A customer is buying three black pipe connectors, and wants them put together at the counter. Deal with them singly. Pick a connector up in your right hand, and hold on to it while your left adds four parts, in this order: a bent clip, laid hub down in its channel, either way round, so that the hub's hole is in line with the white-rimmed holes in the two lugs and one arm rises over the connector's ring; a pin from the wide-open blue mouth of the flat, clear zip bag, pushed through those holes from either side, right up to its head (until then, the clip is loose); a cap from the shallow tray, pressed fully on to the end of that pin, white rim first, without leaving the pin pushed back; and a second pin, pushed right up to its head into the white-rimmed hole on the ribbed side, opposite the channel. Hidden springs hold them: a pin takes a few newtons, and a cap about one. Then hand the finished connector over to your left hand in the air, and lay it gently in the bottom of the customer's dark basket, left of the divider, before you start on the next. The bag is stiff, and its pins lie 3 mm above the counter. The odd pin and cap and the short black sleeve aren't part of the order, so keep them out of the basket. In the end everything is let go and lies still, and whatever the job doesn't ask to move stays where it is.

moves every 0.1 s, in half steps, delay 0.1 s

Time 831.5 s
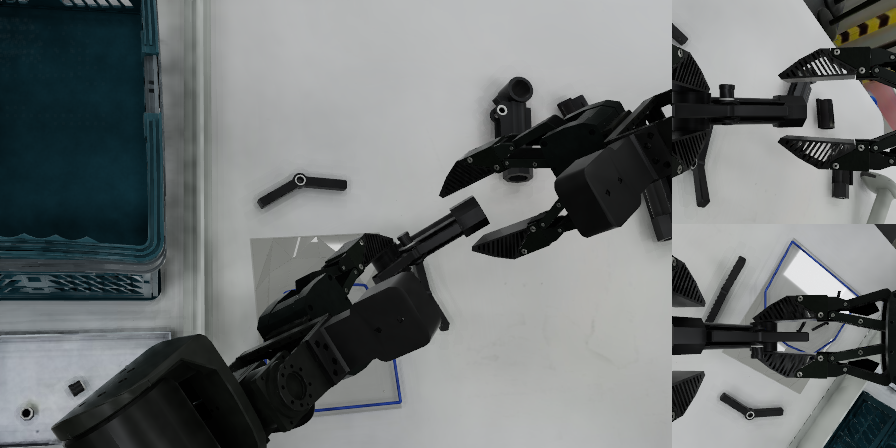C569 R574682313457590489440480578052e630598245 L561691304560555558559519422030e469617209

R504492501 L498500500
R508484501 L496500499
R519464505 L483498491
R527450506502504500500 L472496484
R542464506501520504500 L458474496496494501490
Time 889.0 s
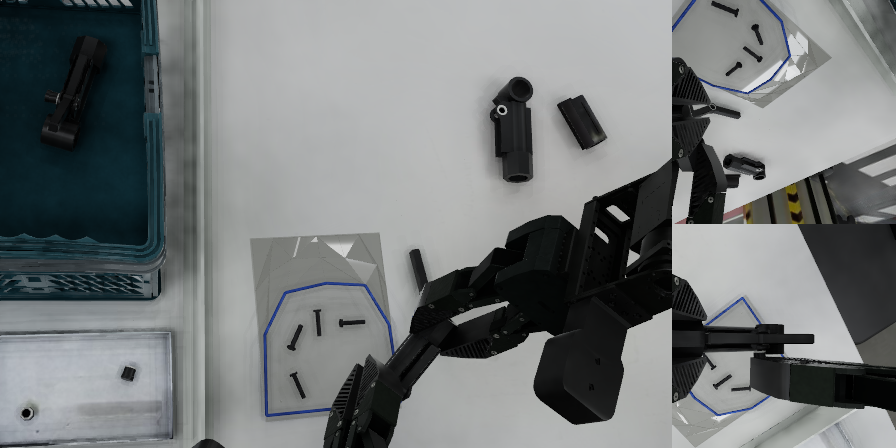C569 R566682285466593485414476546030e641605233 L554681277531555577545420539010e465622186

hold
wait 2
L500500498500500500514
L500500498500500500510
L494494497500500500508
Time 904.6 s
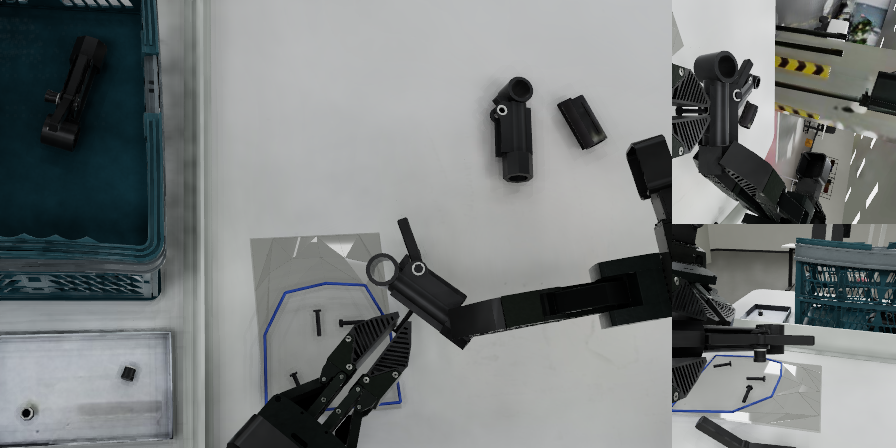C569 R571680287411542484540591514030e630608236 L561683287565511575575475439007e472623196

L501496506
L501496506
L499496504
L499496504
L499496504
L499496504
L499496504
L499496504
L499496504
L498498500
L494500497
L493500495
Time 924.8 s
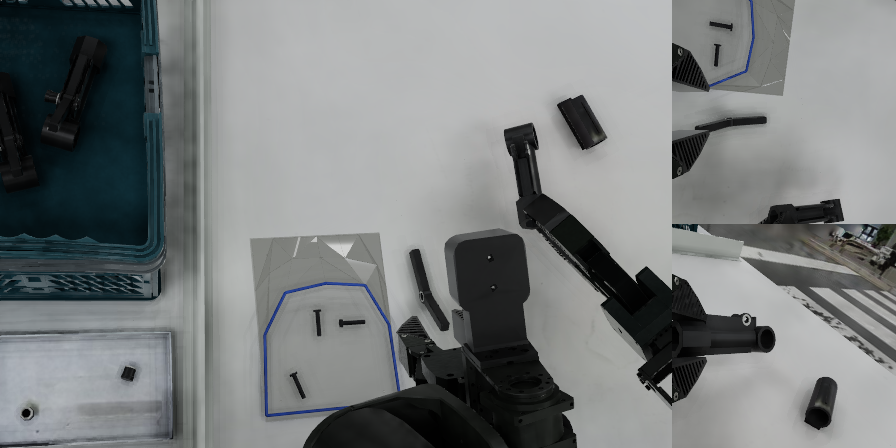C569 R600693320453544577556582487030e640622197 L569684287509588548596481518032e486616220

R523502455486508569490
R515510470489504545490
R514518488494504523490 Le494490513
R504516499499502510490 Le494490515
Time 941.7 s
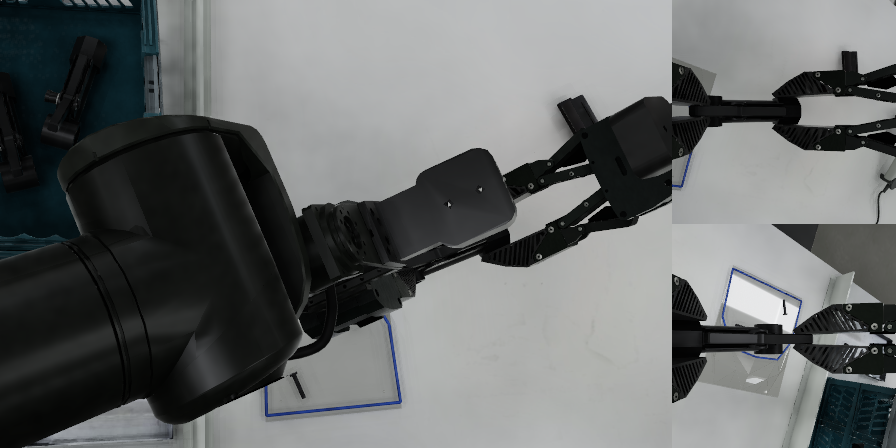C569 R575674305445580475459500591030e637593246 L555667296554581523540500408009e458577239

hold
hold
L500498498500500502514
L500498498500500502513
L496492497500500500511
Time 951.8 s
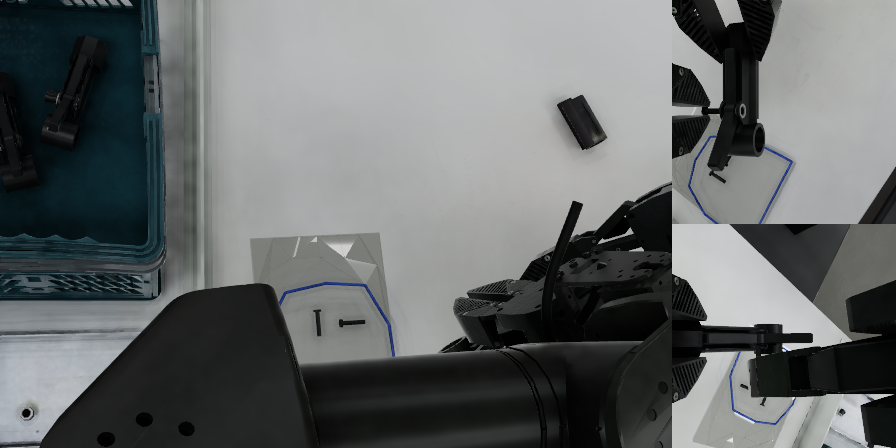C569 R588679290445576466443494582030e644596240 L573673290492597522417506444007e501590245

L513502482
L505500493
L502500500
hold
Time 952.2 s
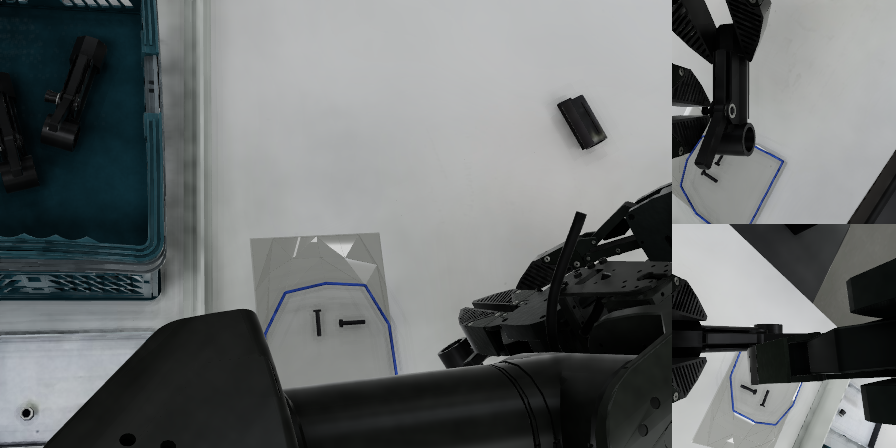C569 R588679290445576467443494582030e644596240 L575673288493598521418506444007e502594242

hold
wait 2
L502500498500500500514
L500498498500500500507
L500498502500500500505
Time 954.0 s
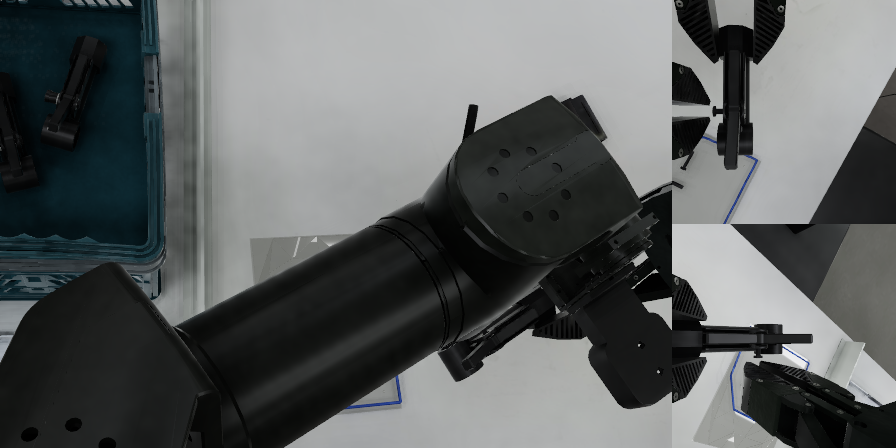C569 R588679290445576467443494582030e644596240 L574675290514599491417507444005e498592244

L508502487
L506504485
L509504481
L506504485e500494502
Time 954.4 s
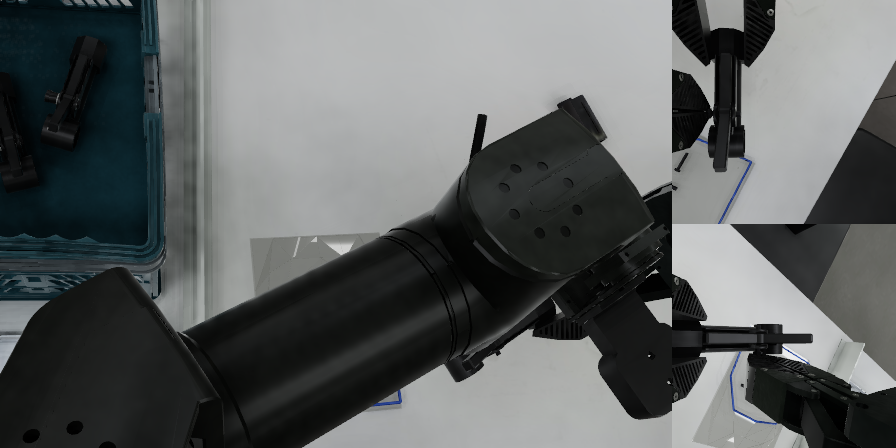C569 R588679290445576467443494582030e644596240 L575675288514599491418507444000e498592244

L503504490e501492504
R499498504 L501502492
R499498506 L501502494
R499498504 L503502494
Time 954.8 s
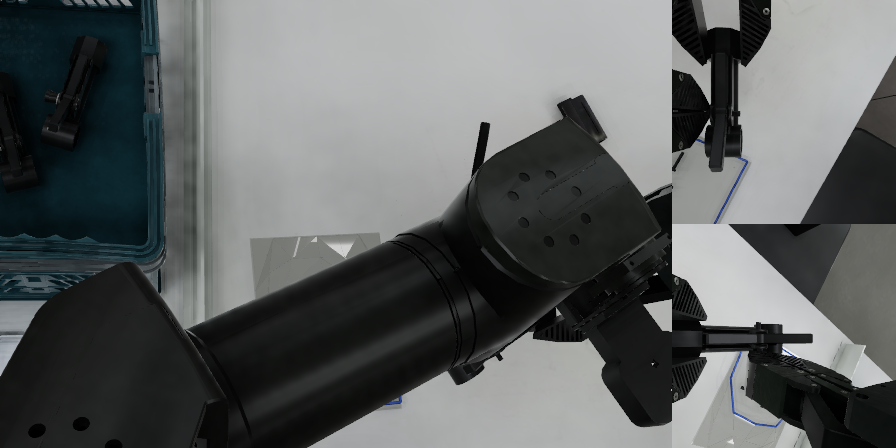C569 R589679290445576466442495582030e644596240 L576675287514599491418507443000e498592244

R499498504 L503502494
R499498504 L503500494
R499498504 L503500494
R499498504 L503500494
R499498504 L503500494
R499498504 L503500494
R499498504 L498500502
R499498504 L493500509
R499498504 L480500525
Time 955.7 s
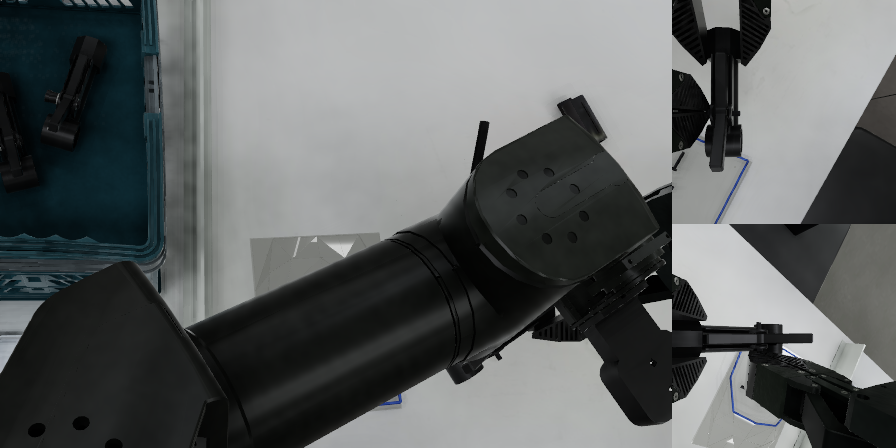C569 R588679290445576466443494582030e644596240 L575675287514599491418507444000e498591244

L472498540
R503502496 L463498531501484494521
R503504494 L460496512502472488521
R503504494 L435502486504454474518
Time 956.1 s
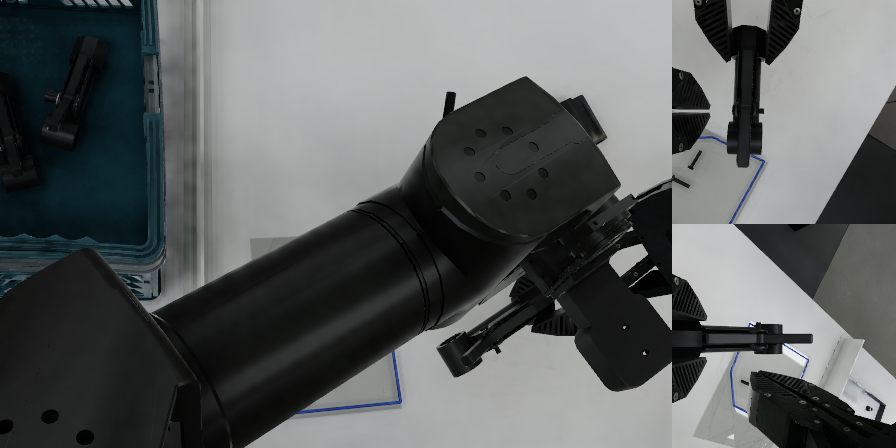C569 R588678291444576467443493582030e644596240 L570675292518598492421509439008e492592243

R503504494 L421500474506438462508
R503504494 L402504463502428458500
R503504494 L409498458503426456500
R495506493498502500490 L401502459505422456500
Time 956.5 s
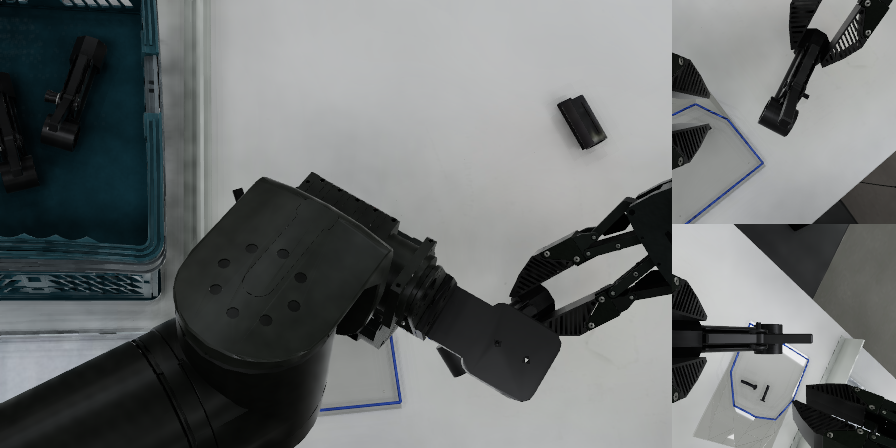C569 R588678291444576467443493582030e644596240 L554675289543590510461528412020e464601225

R485506492496506499490 L395506460503420454500
R446512486491522505490 L388524453503416452500
R412516481489534508490 L382538454503410452500
R387524469486540512490 L387556445499416455500
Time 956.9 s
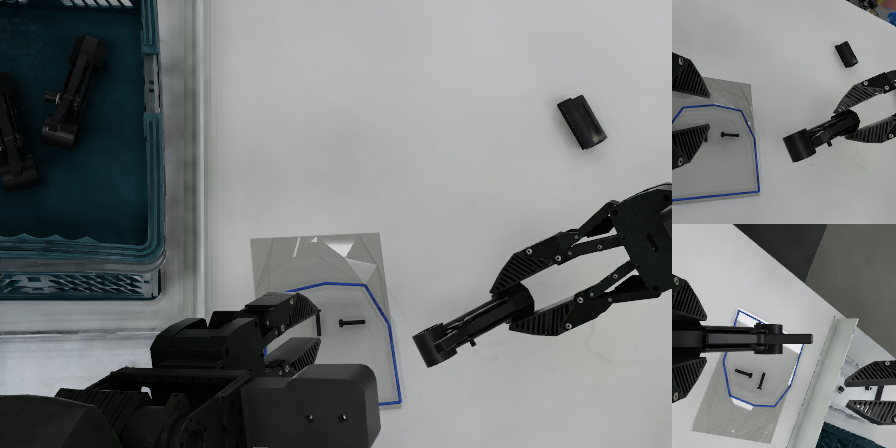C569 R581680291439574472454496589030e646598237 L534675283556569545529535411021e445607192

R375524467486546514490 L392562449500422458500
R374524463484546514490 L394566454500424460500e530510369
R376522463484544514490 L394572450498424461500e552520380
R403514469488532510490 L406564454499432465500
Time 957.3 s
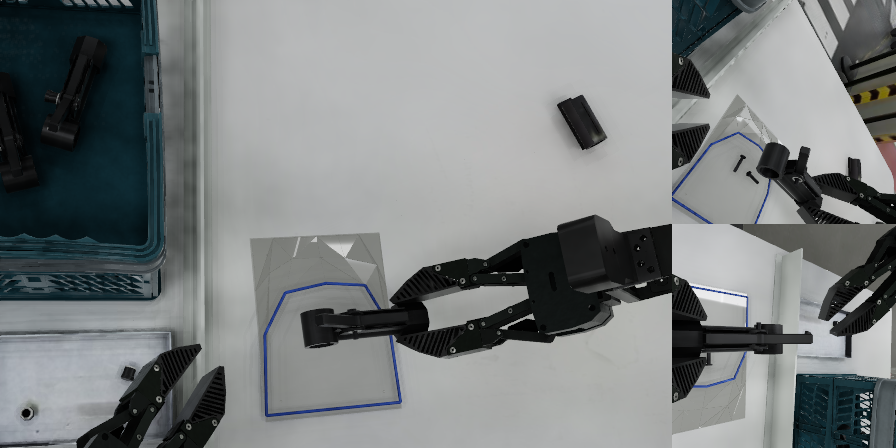C569 R557685287426566489488503599030e647605229 L514684276542550576581517444021e446608164

R433510474491520509490 L415558459499442469500
R469504489495510503490 L448548480499464482500
R487500492 L474542496499484494500
R496498499e497508493 L490526511
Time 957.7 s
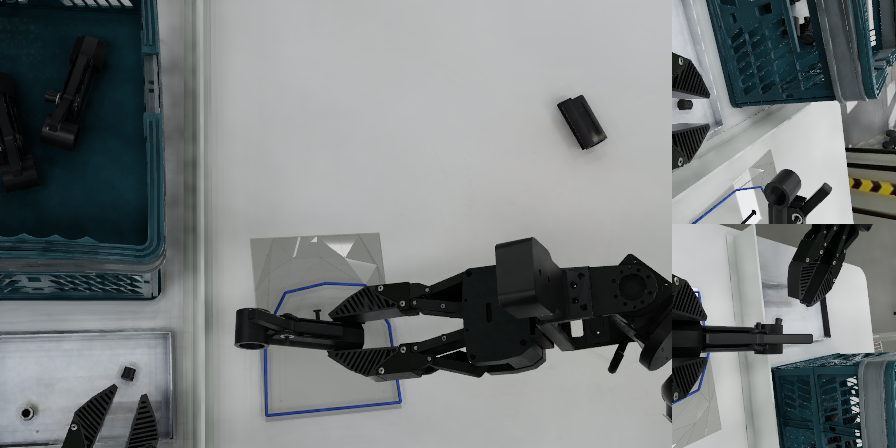C569 R546687284422563496501508600030e644609225 L502694270523544587597500474021e457612152

Re497508493 L498520514
R497498495 L501510508
R499500496 L500504502
hold
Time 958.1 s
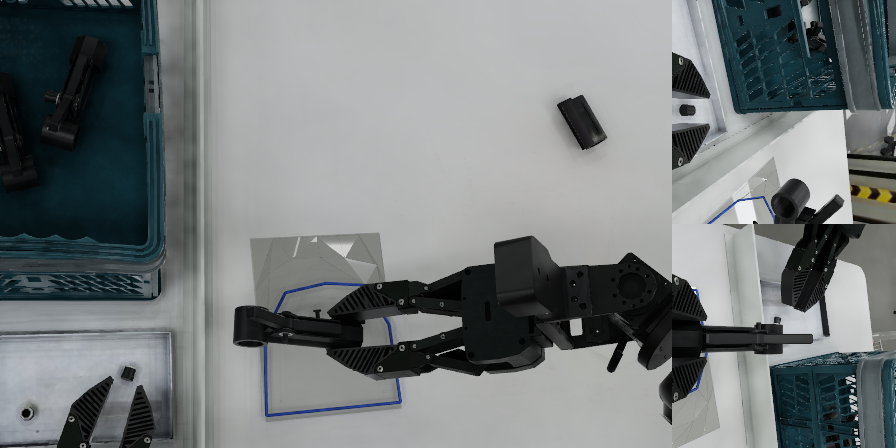C569 R545687284422563496501508600030e644610224 L501697272522544587597499476021e459615154

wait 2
L500508502
L501512506
L504518515500502500500
L505524521500504500500
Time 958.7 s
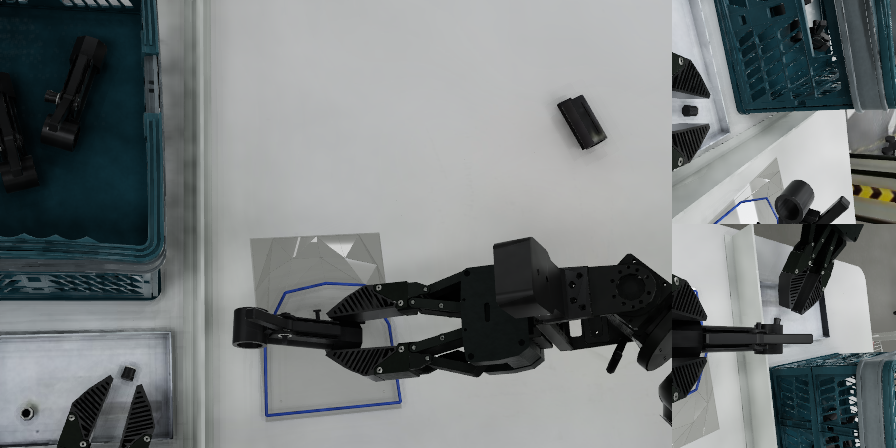C569 R545687284422563496501508600030e644610224 L501699273522544587597500475021e460616155

L503522521
L502518516
L503512509
L503510507
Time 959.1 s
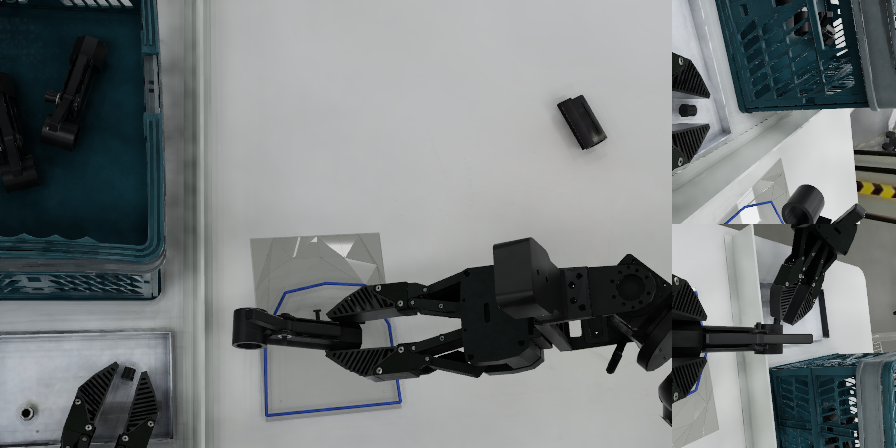C569 R545687284422563496501508600030e644610224 L502703276524544587597500474021e463618158

L501508504
L501506504
L500504502
hold
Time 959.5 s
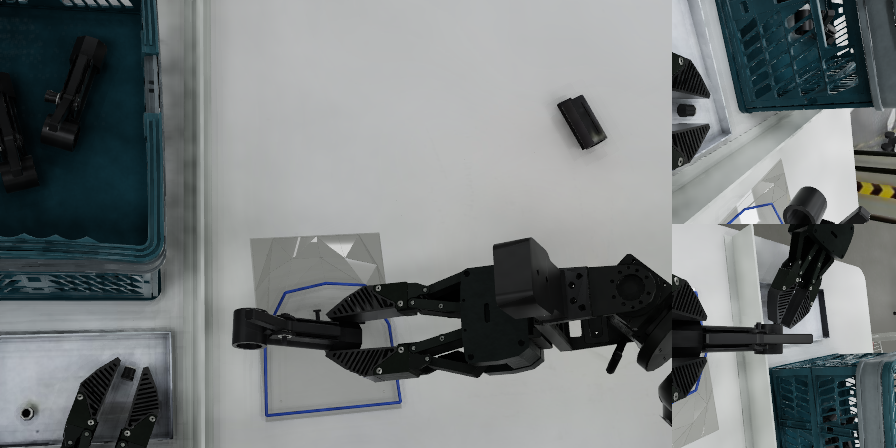C569 R545687284422563496501508600030e644610224 L502703277524544587597500474021e464619159

L500504498500500502479
L500504498500500502479
L500504498498500500486
L498504498498500500491
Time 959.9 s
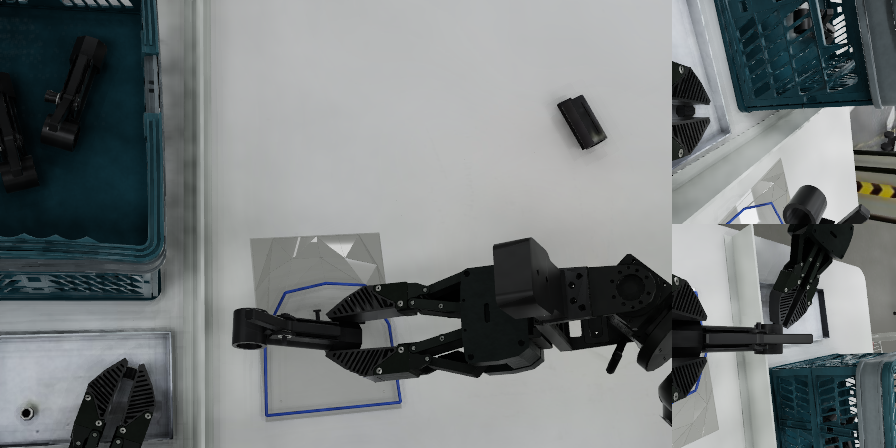C569 R545687284422563496501508600030e644610224 L503703277524543587597500474010e464619159

L498504498500500500491
L498504498500500502491
L498504498
L498504498
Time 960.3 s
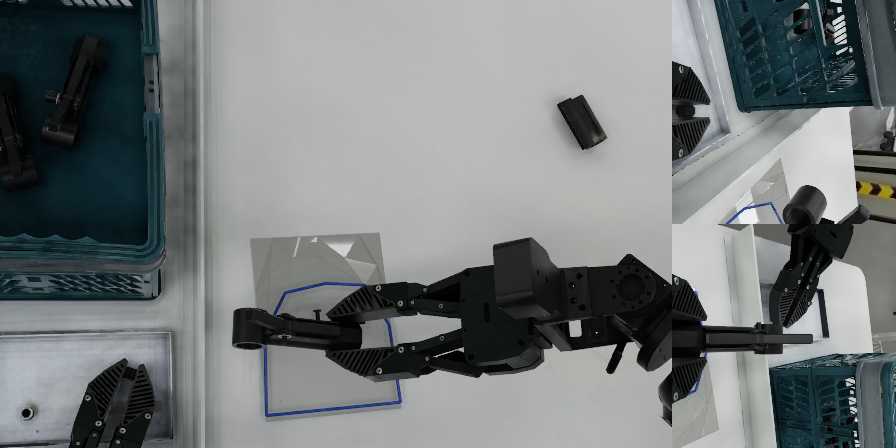C569 R545687284422563496501508600030e644610224 L503703277524543587597500474010e464619159

L498504498
L498504498
L498504498
L498504498
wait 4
L498496498
L497488495
L498468488
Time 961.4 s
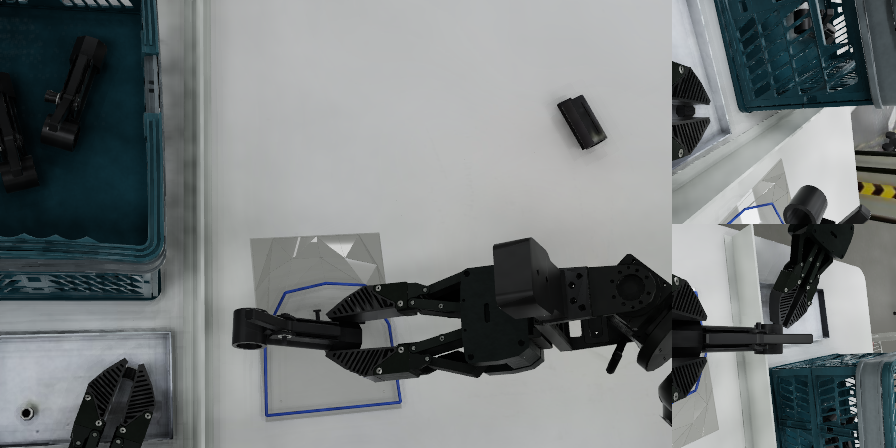C569 R545687284422563496501508600030e644610224 L503703277523544587597500474010e463619159

L500448486501500496491
L526434478499492480491
L551426469495484465491
L589426471492478446491
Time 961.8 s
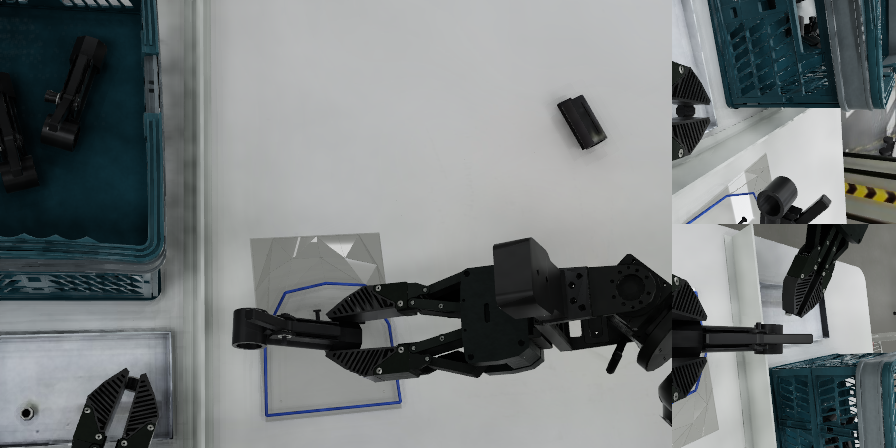C569 R545687284422563496501508600030e644610224 L505694273523544587597491478010e461615153

L608424482492472434491
L610436506491472438491
L605450526490474444491
L569466537495482463491e568528504
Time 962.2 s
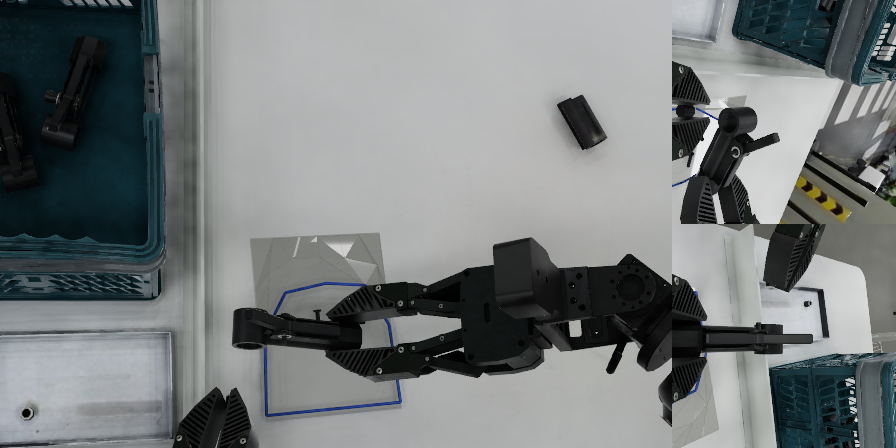C569 R545687284422563496501508600030e644610224 L525682270525541588587451499010e471617146

L537478536501492480491e540520514
L508492527501496492491
L501494522
L498496514
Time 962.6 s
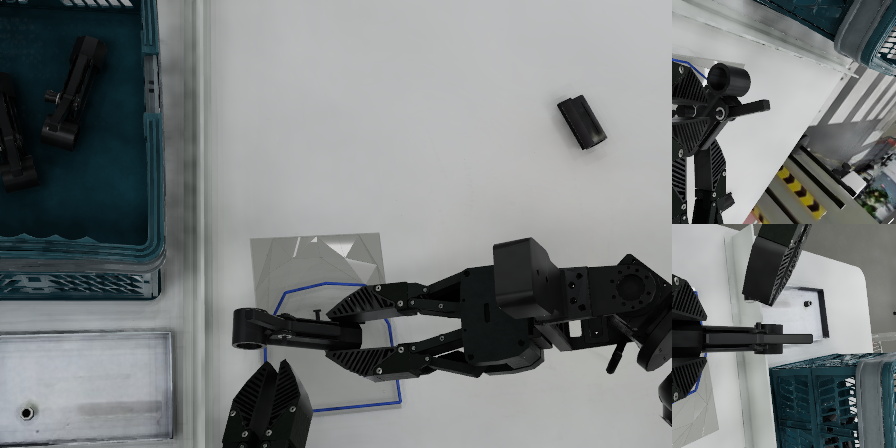C569 R545687284422563496501508600030e644610224 L533680276525539588580440504010e479621147

L497494510
L495494505
L495494505
L495494505
L497494506
L497494506
L497494506
L497494504
L497494504
L497496504
L497496504
L497494504
L497496504
L497496504
L497496504
L497494504
L497494504
L497496504
L497496504
L497496504
L498496502
L498496502
hold
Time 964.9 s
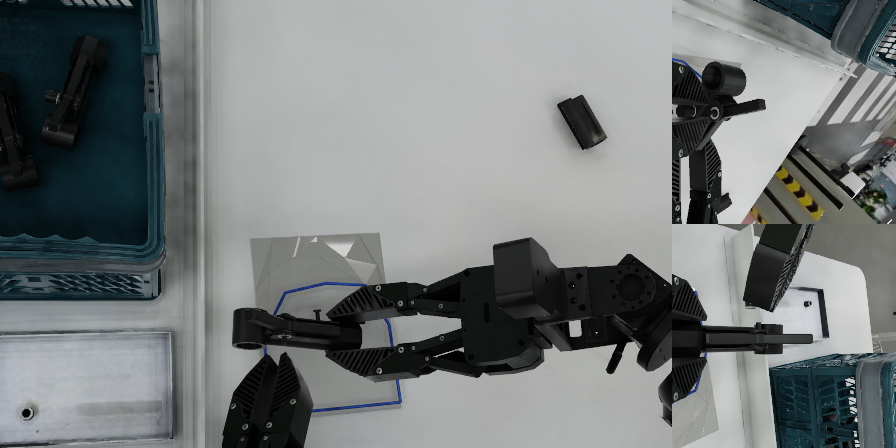C569 R545687284422563496501508600030e644610224 L533679277525539589579439504010e479621148

hold
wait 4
L497498504502500500491
L497496508
L499498508504500501491
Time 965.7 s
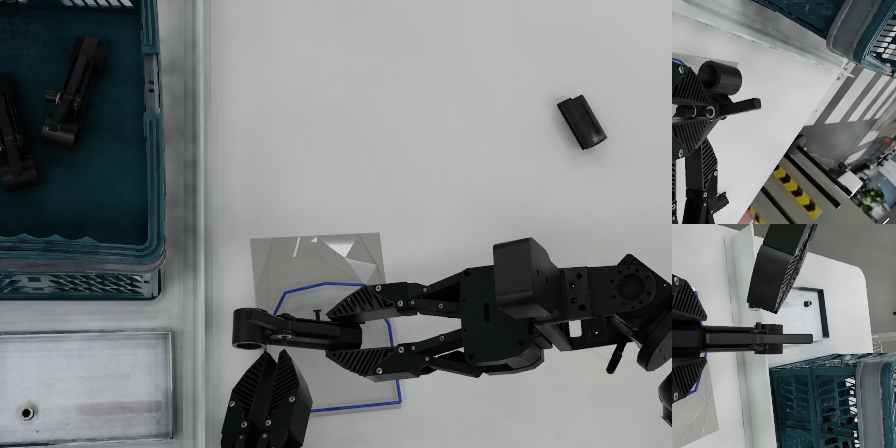C569 R545687284422563496501508600030e644610224 L533678277525538589579439504010e479621148

L500498510
L501500506e488502514
L501498506e486502514
L504502503
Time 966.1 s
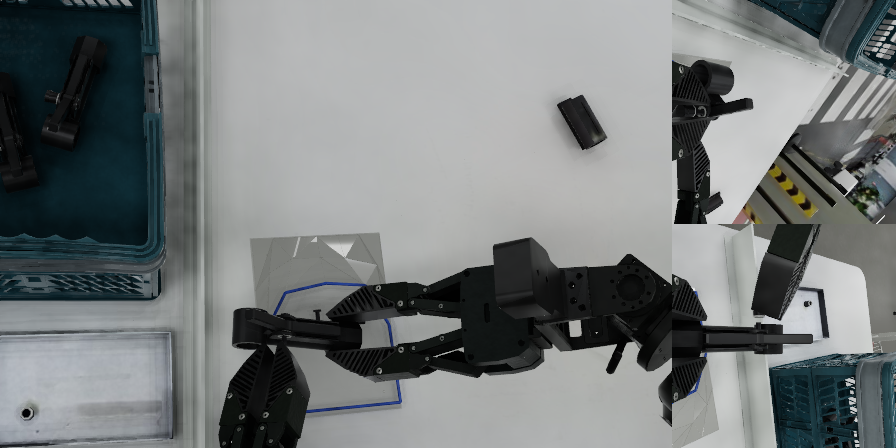C569 R545687284422563496501508600030e644610224 L532678279524537590579439503010e479621150

L504502501
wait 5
L502502500
L501502504
L503500509
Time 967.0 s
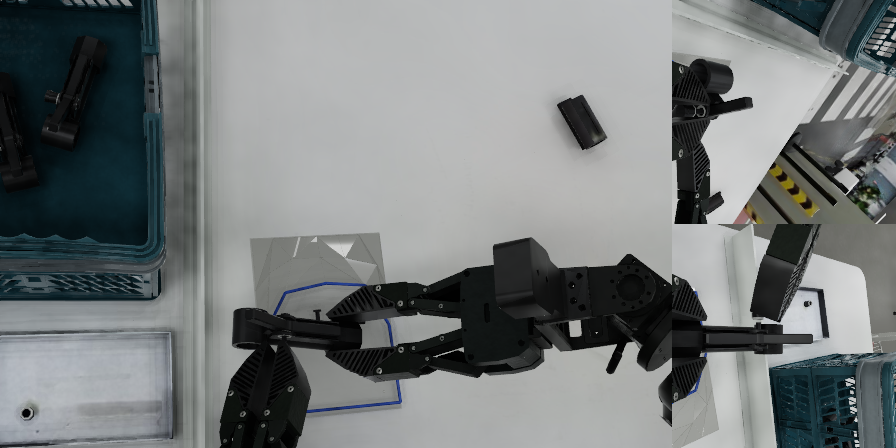C569 R545687284422563496501508600030e644610224 L532678279524537590580439503010e478622151

L501500506
L501500504
Le491500509
Le491500509
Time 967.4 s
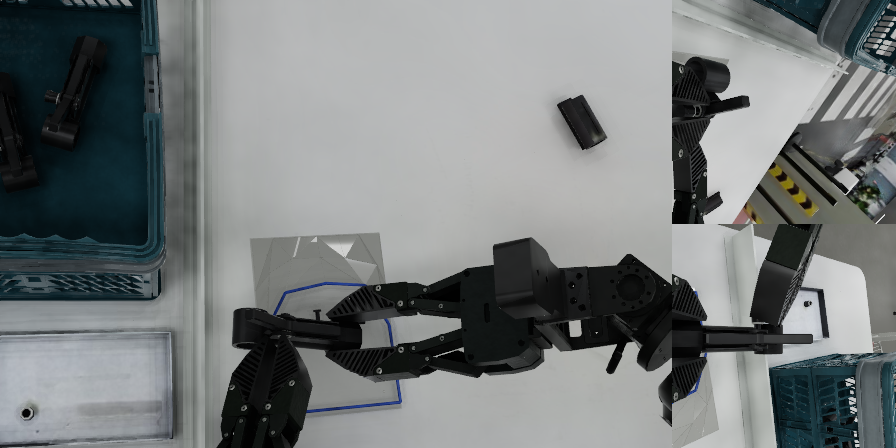C569 R545687284422563496501508600030e644610224 L533678281524537590579439503010e478622152

hold
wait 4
L500502502
L499502506
L499500508
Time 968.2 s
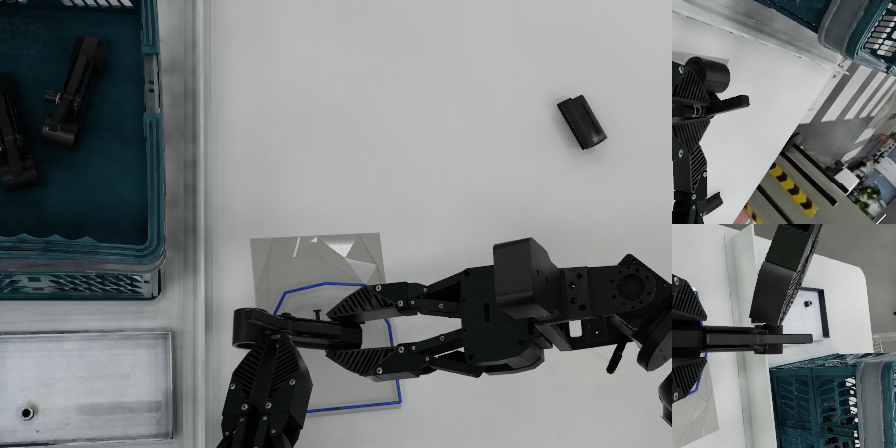C569 R545687284422563496501508600030e644610224 L533678281524537590580439503010e477622153

L499500506
L499500506
hold
hold
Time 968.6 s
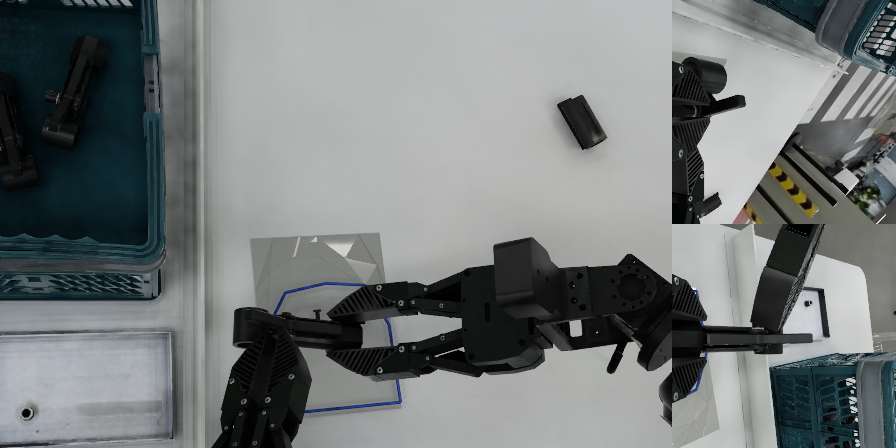C569 R545687284422563496501508600030e644610224 L532678282525537590580439503010e477622153

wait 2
L500500500500500500514
L500500500500500500510
L498498490500500500508
L497496481
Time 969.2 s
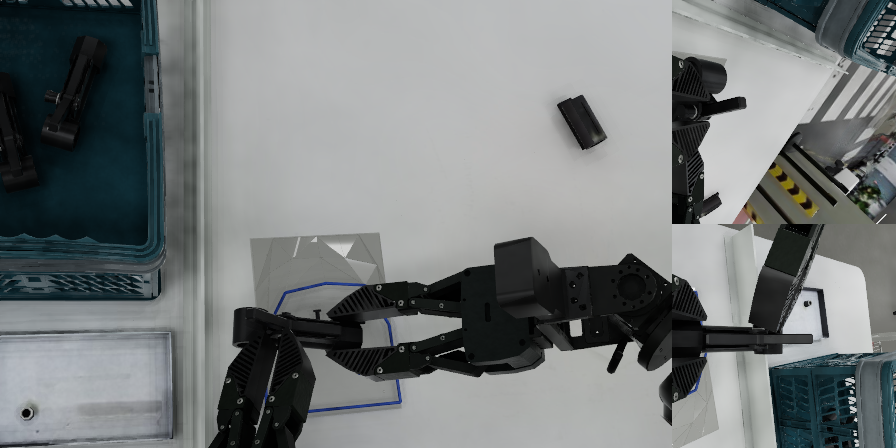C569 R545687284422562496501508600030e644610224 L533678282525537590579439503018e477622153

L495494465
L495490455
L504488470499510508500
L514484490498522514500
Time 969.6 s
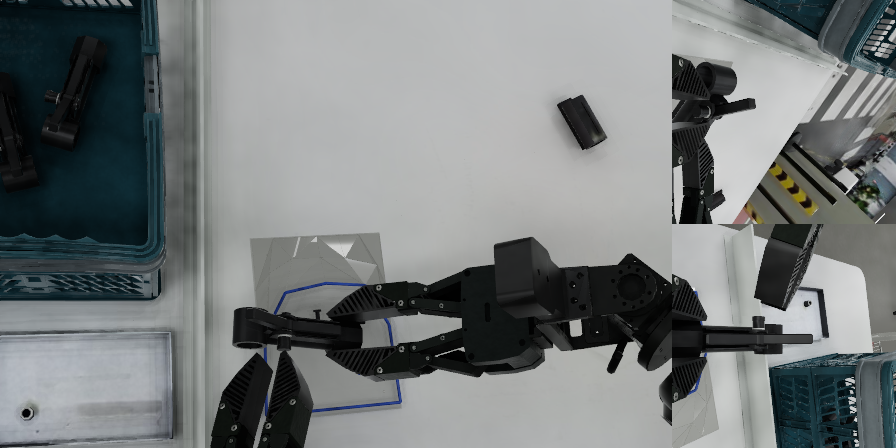C569 R545687284422562496501508600030e644610224 L532677276525537589580440502019e473620150

L529464510498544524537
L540452518497560532537
L542436529500568538529
L544434531502568539512
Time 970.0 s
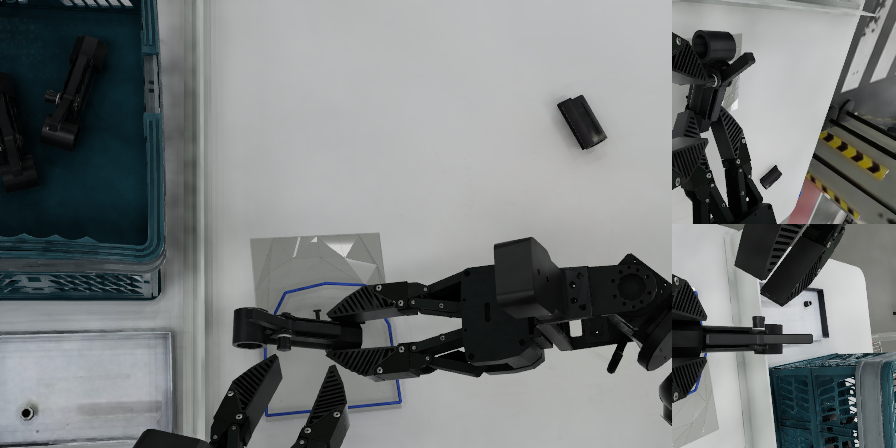C569 R545687284422562496501508600030e644610224 L538673275546548575586455476048e459616162

L538440532502574541500
L532450531502580543500
L503472537501580545500
L481496534501578545500
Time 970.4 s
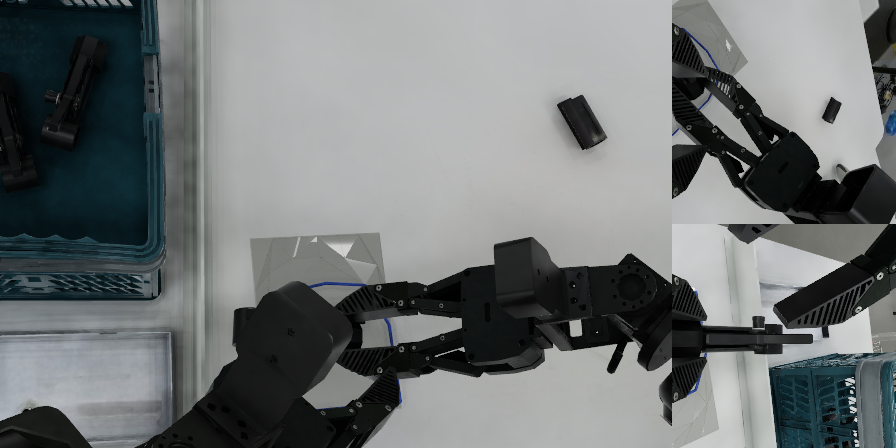C569 R545687284422562496501508600030e644610224 L546665278563566542569477431055e449610193

L461520529501572545500
L458530522500570542500
L455538514496568542500
L459536516498566540500
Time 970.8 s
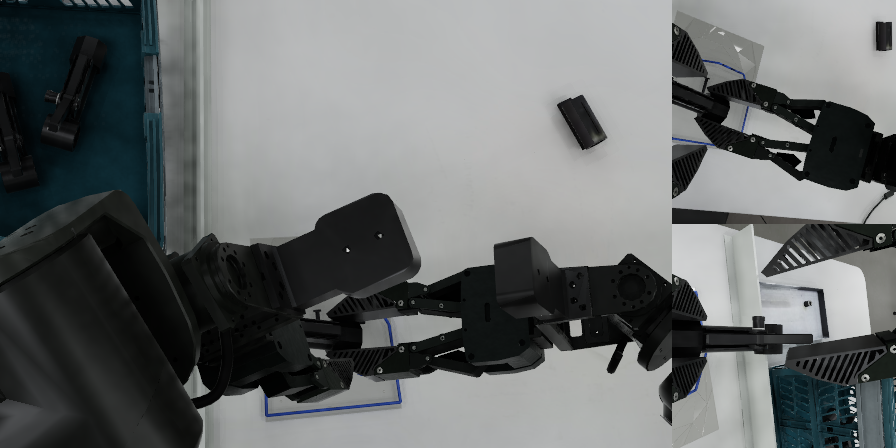C569 R545687284422562496501508600030e644610224 L539669282554584508528491405055e450596220

L470538512500548530500
L483540506499532520500
L498542498499516510500
L509540495499504504500
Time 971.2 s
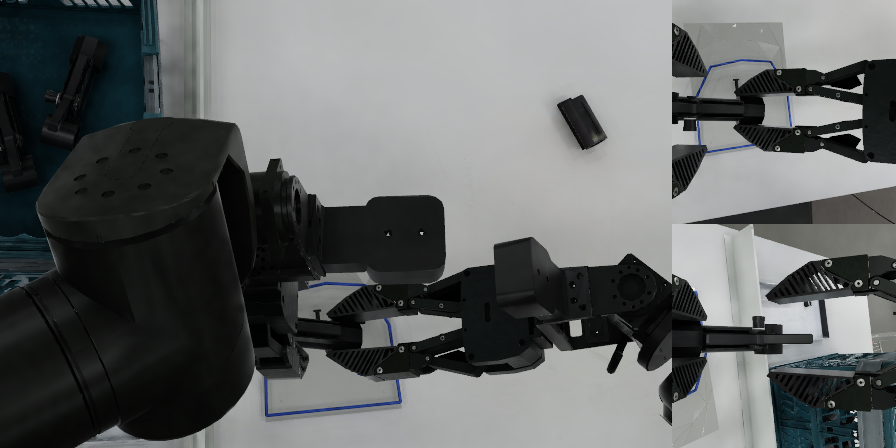C569 R545687284422562496501508600030e644610224 L535676285538592493499493400055e456588232

L509528495
L507520491
L503510496500500500470
L501506496500502500470
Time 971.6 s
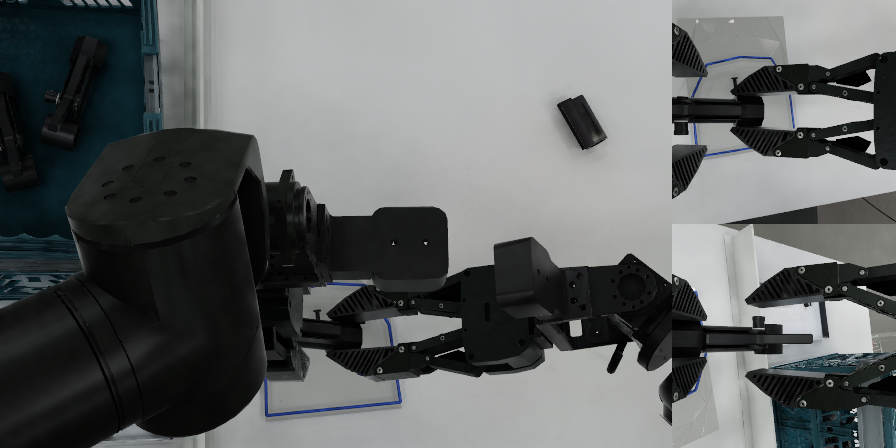C569 R545687284422562496501508600030e644610224 L536680284537593493499493400053e459590233

L501504496500502500476
L500502498500500500490
L500502500500500500495
L500502500500500500495
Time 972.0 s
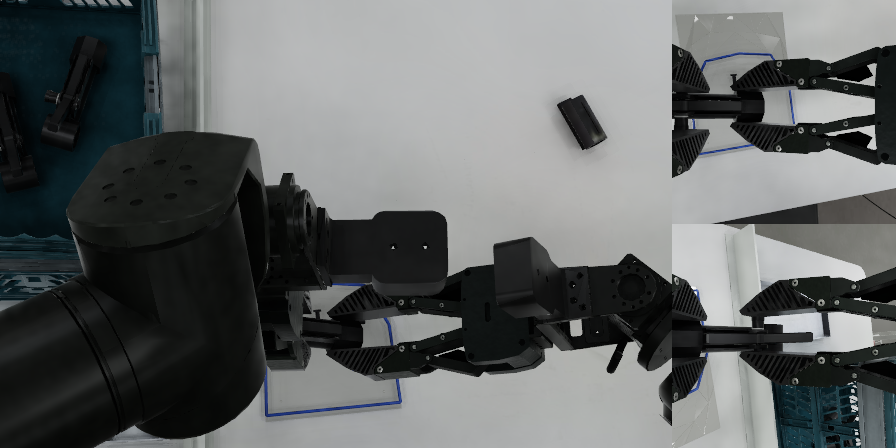C569 R545687284422563496501508600030e644610224 L536681284537593492498492400030e459590233

L500502500500500500515
L500502500500500500515
L496492501500500500512
L494482501500500500505
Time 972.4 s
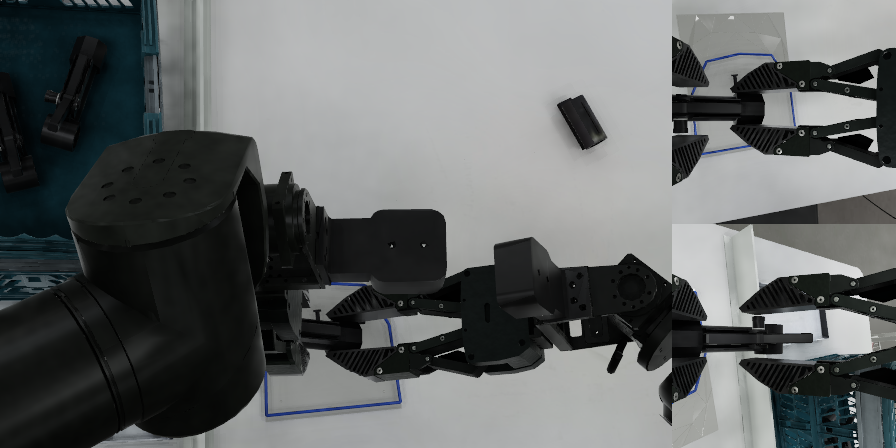C569 R545687284422562496501508600030e644610224 L536681284537593492499492400041e458590233

L485464504
L481452505
R506500501494504501490 L493442505503498492500
R512498502490508502490 L508436501506494487500
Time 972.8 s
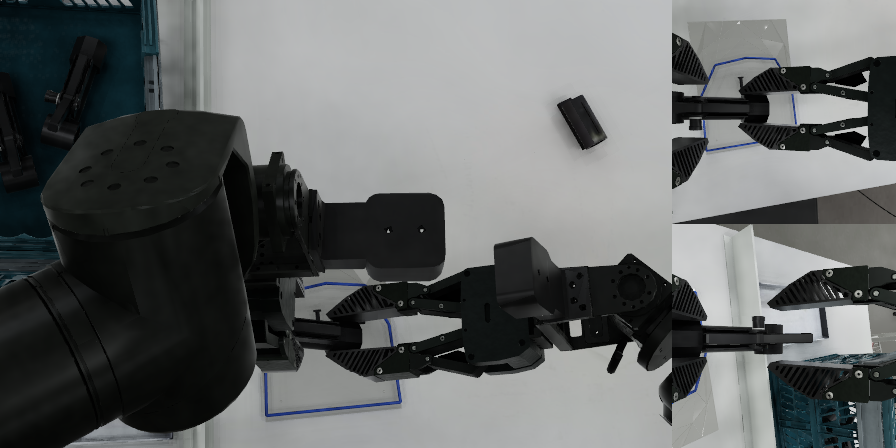C569 R545687284422562496501509600030e644610224 L534673284538592492499492400044e455587232

R532496503469522505490 L522408499508486475473
R550494503450536509490 L535382495509482465473
R564492508442542510490 L535424497512482461479
R568492508438544511490 L537476495512482461492
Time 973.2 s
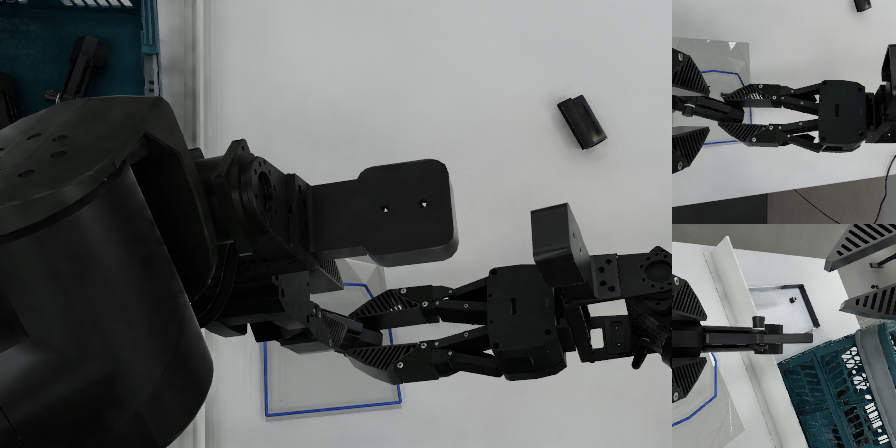C569 R551685283418556494517535592030e646610222 L539655285555583503508498400023e447586225

R570492508436546511490 L528566486505484466500
R570492508436546511490 L524620487504486470500
R569490510436546511490 L515660480500486476500e532588438
R569490510436546511490 L517664478499488478500e550590447
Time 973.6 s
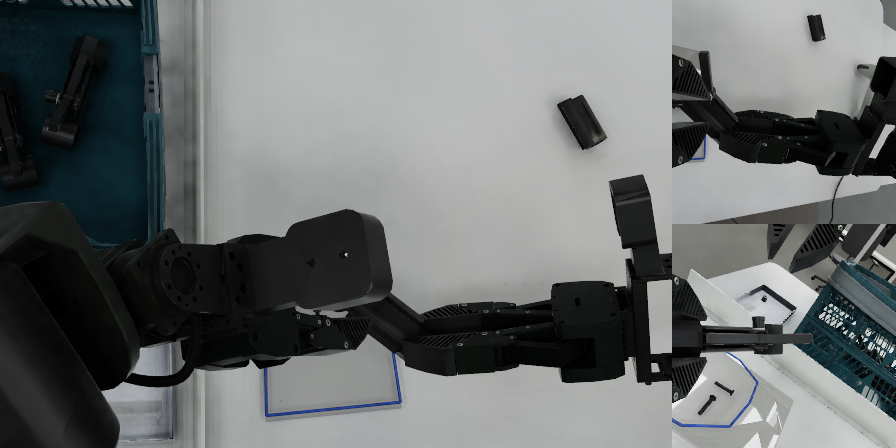C569 R563682283411546497537574556030e648610220 L545666286573567516519502402018e446597214

R567492510438546509490 L517640484499488480500
R564492508440544509490 L509620491498490486500
R545494507456532508490 L509582509499494492500
R533496507473522506490 L509556520
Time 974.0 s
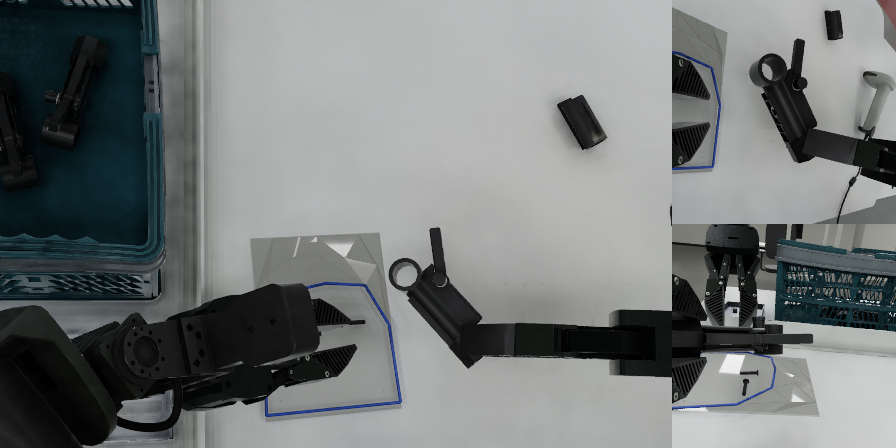C569 R575680284409541505541591508030e649609220 L549691285580557521525501403018e456610208

R516496504487510504490 L509528522
R508502501 L506516517
L503508509
hold
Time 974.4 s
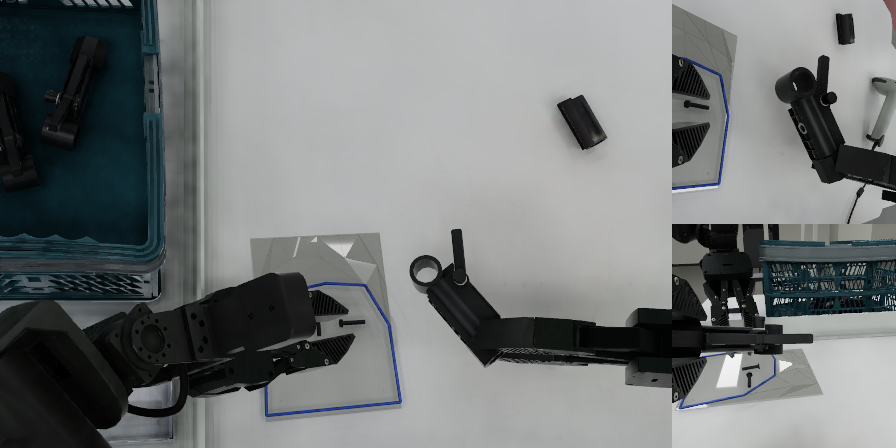C569 R578680284408539507539592497030e649609220 L550697288580556522526500404018e463614210

hold
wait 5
L504504501
L505508505
L511518510
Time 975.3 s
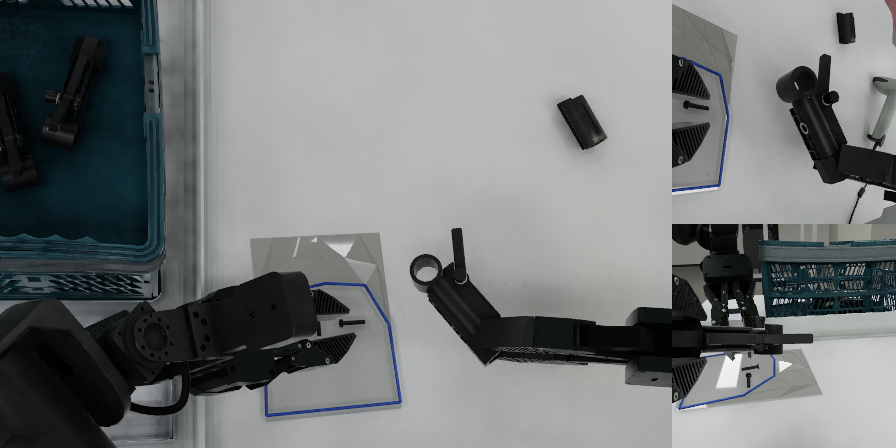C569 R578680285408539508539592497030e649609220 L551698289580556521526500403018e465614211

L512524514
L513522508
L507520505
L504516503
